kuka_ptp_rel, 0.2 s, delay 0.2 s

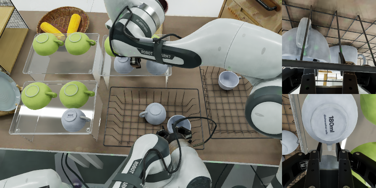R joints 7 40 51 -74 -34 94 -36, 517 69 149, 1 -14 -99, 100 6 0, 30. L joints 17 -48 -93 -139 -7 145 95, 278 -62 55, 69 15 -71, -24 97 -3, 36. Camera -8 4 855, 47 6 -88, 6 -100 -3

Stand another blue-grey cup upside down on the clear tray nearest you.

R: PTP_REL {A1 1.23, A2 -0.12, A3 -0.02, A4 3.60, A5 0.49, A6 -2.98, A7 0.04}
R: GRIP(29.9)
L: PTP_REL {A1 0.10, A2 -0.26, A3 -0.16, A4 0.07, A5 0.10, A6 -0.01, A7 -0.08}
L: GRIP(0.0)
